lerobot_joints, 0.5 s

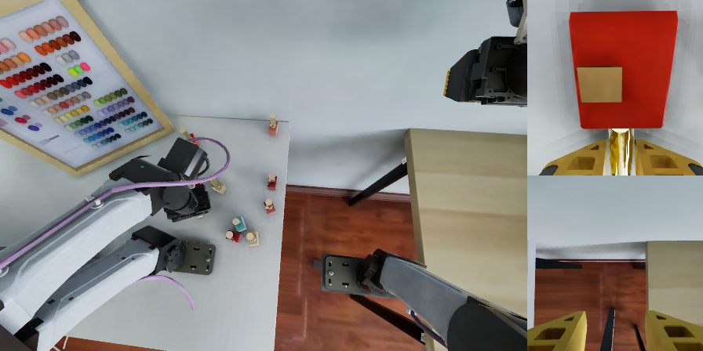R joints -13 78 99 -83 -7 -12, 281 -274 311, 48 1 -88, 1 -100 -1, 34. L joints -18 61 24 -53 0 -39, 120 191 15, 2 0 -100, 36 -93 1, 13. Camera 29 -21 606, 31 9 -95, 10 -99 -6
{"right_j1.pos": -12.7, "right_j2.pos": 77.7, "right_j3.pos": 98.7, "right_j4.pos": -82.8, "right_j5.pos": -6.9, "right_j6.pos": -11.8, "right_grip.pos": 36, "left_j1.pos": -18.1, "left_j2.pos": 60.8, "left_j3.pos": 24.2, "left_j4.pos": -52.6, "left_j5.pos": -0.1, "left_j6.pos": -39.2, "left_grip.pos": 14}

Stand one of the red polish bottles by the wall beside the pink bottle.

{"right_j1.pos": -12.7, "right_j2.pos": 77.7, "right_j3.pos": 98.7, "right_j4.pos": -82.8, "right_j5.pos": -6.9, "right_j6.pos": -11.8, "right_grip.pos": 37, "left_j1.pos": -1.5, "left_j2.pos": 62.2, "left_j3.pos": 25.9, "left_j4.pos": -53.1, "left_j5.pos": 0.2, "left_j6.pos": -8.1, "left_grip.pos": 0}
